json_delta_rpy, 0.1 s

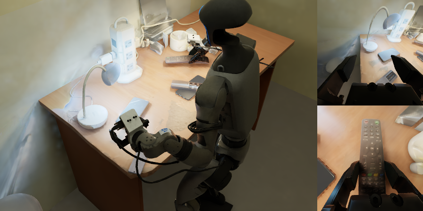R 287 -352 36, 54 33 -77, 50 -87 -2, 52. L 231 273 170, 88 -39 -28, -38 -92 8, 82. Camera -218 807 898, 37 -63 -68, -86 -51 0

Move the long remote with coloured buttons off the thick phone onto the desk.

{"right": {"position": {"x": -0.8, "y": -0.3, "z": -0.4}, "grip": 0.43}}
